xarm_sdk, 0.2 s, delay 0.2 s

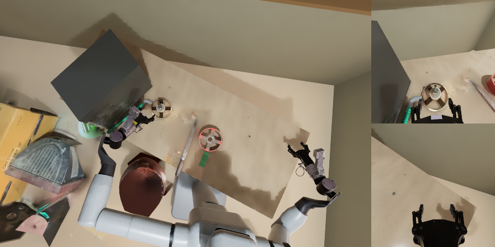R 465 -442 139, 76 29 -58, 37 -93 3, 71. L 520 440 194, 71 -37 -60, -46 -89 0, 71. Camera 367 196 1224, 12 2 -99, 15 -99 0
right.set_servo_cartesian([465.3, -442.1, 139.4, 177.5, -54.3, 23.7])
right.set_gripper_position(850)
left.set_servo_cartesian([519.6, 440.3, 194.1, -180.0, -52.8, -27.7])
left.set_gripper_position(850)

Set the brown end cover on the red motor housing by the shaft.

left.set_servo_cartesian([539.4, 426.2, 167.4, -179.9, -50.6, -27.9])
